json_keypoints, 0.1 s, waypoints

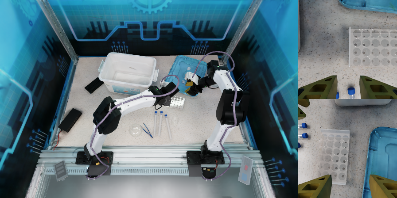R 383 -225 133, 15 68 -72, 98 -20 0, 40. L 322 -80 109, 50 -15 -85, -27 -96 1, 23. Camera -165 2 959, 50 0 -87, 0 -100 0
{"right": {"points": [365.3, -307.0, 219.6, 353.3, -219.3, 133.2, 412.0, -231.6, 133.5]}, "left": {"points": [262.3, -62.2, 211.5, 316.6, -100.4, 109.3, 327.9, -59.4, 108.8]}}

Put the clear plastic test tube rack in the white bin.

{"right": {"points": [365.8, -306.9, 219.8, 353.0, -219.7, 133.0, 412.2, -231.2, 133.7]}, "left": {"points": [265.9, -65.6, 205.4, 319.1, -101.5, 101.8, 329.7, -61.1, 101.7]}}
